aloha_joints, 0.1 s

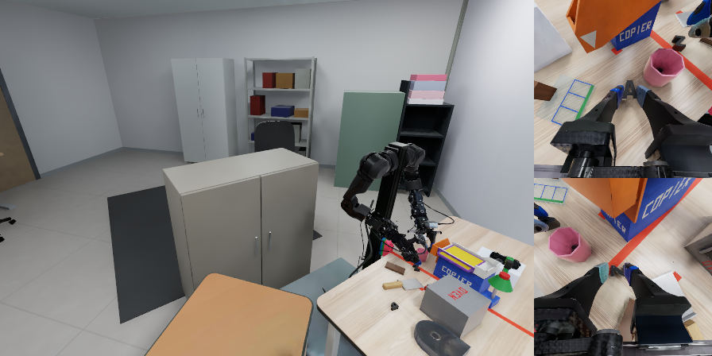R joints -18 9 -18 89 -8 22 -21, 219 -21 46, 52 49 -70, 68 -73 -1, 23. L joints 16 -44 40 77 -24 -5 -18, 194 140 32, 65 -50 -57, -62 -79 0, 20. Camera 590 -1112 843, -76 52 -39, 56 83 0
[0.276, -0.769, 0.694, 1.349, -0.415, -0.086, -0.313, 0.22, -0.320, 0.151, -0.312, 1.551, -0.145, 0.379, -0.359, 0.24]

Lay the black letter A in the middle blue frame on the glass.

[0.335, -0.833, 0.620, 1.450, -0.526, -0.043, -0.270, 0.15, -0.320, 0.151, -0.312, 1.551, -0.145, 0.379, -0.359, 0.26]
